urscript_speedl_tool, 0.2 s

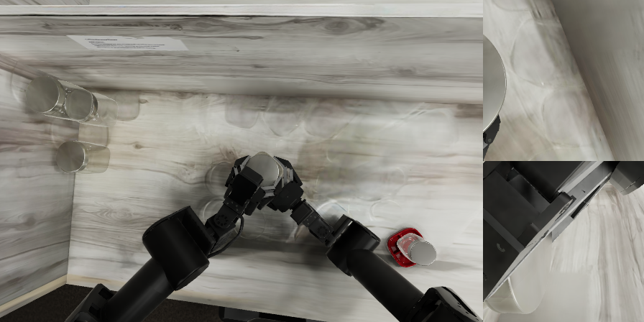R -61 787 -6, -71 7 70, 70 0 71, 87. L -52 737 -5, 40 70 59, 83 0 -56, 85. Camera 842, -14 99 2, 99 14 0

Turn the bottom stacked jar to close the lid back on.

speedl(in_tool([0.001, -0.005, 0.000, 0.53, -0.02, -0.06]), a=5) # right
rq_move(145) # right
speedl(in_tool([0.000, 0.006, 0.000, -0.52, 0.00, 0.50]), a=5) # left
rq_move(151) # left
